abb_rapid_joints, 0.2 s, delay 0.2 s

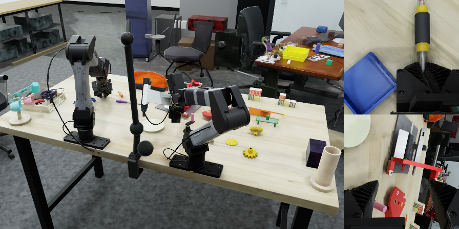R joints 49 44 24 -13 21 -72, 242 -74 127, 77 36 -53, 51 14 85, 93. L joints 17 101 50 -1 -12 -16, 398 418 17, 50 39 -77, 62 -78 1, 9. Camera -879 -484 740, 81 31 -49, 36 -93 0
T_ROB_R: MoveAbsJ [48.7,44.4,23.5,-13.1,20.5,-71.9], vmax, fine, tool0;
T_ROB_R: g_MoveTo 93.4;
T_ROB_L: MoveAbsJ [17.3,100.6,50.3,-1.3,-12.1,-16.5], vmax, fine, tool0;
T_ROB_L: g_MoveTo 8.7;

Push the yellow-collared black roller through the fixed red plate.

T_ROB_L: MoveAbsJ [17.3,100.6,50.8,-1.8,-12.3,-16.5], vmax, fine, tool0;
T_ROB_L: g_MoveTo 0.0;
